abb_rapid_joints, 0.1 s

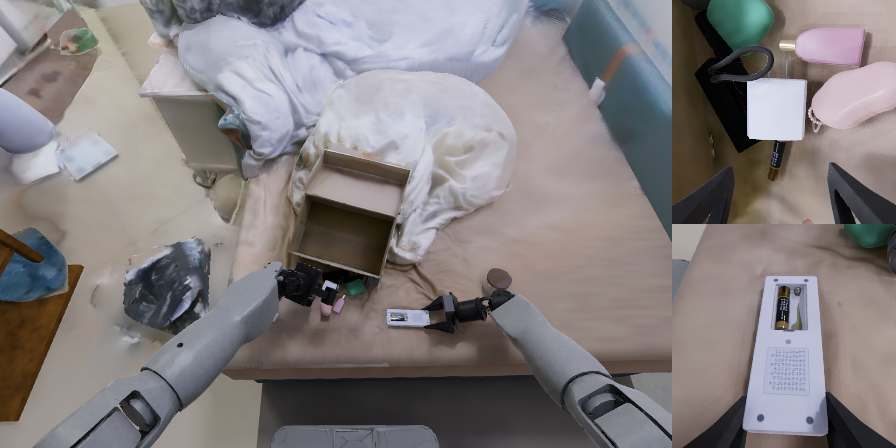R joints -15 -25 31 39 2 38 65, 448 -209 15, -1 85 -53, 100 1 1, 46. L joints 16 29 -49 -71 -43 -4 39, 530 116 58, 28 -38 -88, -84 35 -41, 58. Torso joints -351. Base. Camera 161 61 976, 54 -1 -84, 0 -100 0
T_ROB_R: MoveAbsJ [-14.5,-24.6,30.8,38.5,1.6,37.5,65.2], vmax, fine, tool0;
T_ROB_R: g_MoveTo 45.6;
T_ROB_L: MoveAbsJ [16.3,29.2,-48.5,-70.6,-42.5,-3.6,39.0], vmax, fine, tool0;
T_ROB_L: g_MoveTo 57.6;
Set_torso [-350.6];
Set_base [0.0,0.0,0.0];

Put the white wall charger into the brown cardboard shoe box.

T_ROB_R: g_MoveTo 32.4;
T_ROB_L: MoveAbsJ [16.5,29.0,-48.6,-70.4,-42.5,-3.6,38.9], vmax, fine, tool0;
T_ROB_L: g_MoveTo 58.8;
